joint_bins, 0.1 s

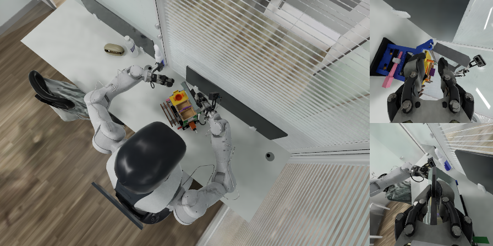R joints -38 -65 38 -88 -1 -11 30, 497 94 327, 32 94 -8, 74 -30 -60, 8. L joints 56 -30 -51 -72 -55 -7 -52, 504 309 212, 54 -78 -31, 19 -24 95, 24. Camera 139 -96 1312, 17 13 -98, 63 -77 1

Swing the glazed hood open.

130 124 131 140 140 126 135 0 128 128 128 128 128 128 128 50
